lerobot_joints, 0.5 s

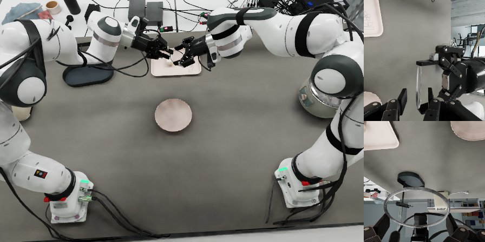R joints 23 20 16 -109 85 147 66, 522 15 290, 10 86 -50, -99 12 0, 86. L joints -19 19 -10 -108 -72 126 25, 523 41 304, -11 -86 -50, -6 -50 86, 37. Camera -202 19 1081, 44 -2 -90, -6 -100 -1
{"right_j1.pos": 23.4, "right_j2.pos": 20.0, "right_j3.pos": 15.6, "right_j4.pos": -109.4, "right_j5.pos": 84.6, "right_j6.pos": 147.0, "right_j7.pos": 65.6, "right_grip.pos": 97, "left_j1.pos": -19.4, "left_j2.pos": 18.7, "left_j3.pos": -10.1, "left_j4.pos": -107.8, "left_j5.pos": -71.7, "left_j6.pos": 125.9, "left_j7.pos": 24.8, "left_grip.pos": 42}

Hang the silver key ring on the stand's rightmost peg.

{"right_j1.pos": 23.4, "right_j2.pos": 20.0, "right_j3.pos": 15.6, "right_j4.pos": -109.4, "right_j5.pos": 84.6, "right_j6.pos": 146.9, "right_j7.pos": 65.4, "right_grip.pos": 76, "left_j1.pos": -19.9, "left_j2.pos": 19.8, "left_j3.pos": -10.4, "left_j4.pos": -107.0, "left_j5.pos": -72.1, "left_j6.pos": 126.6, "left_j7.pos": 25.0, "left_grip.pos": 42}
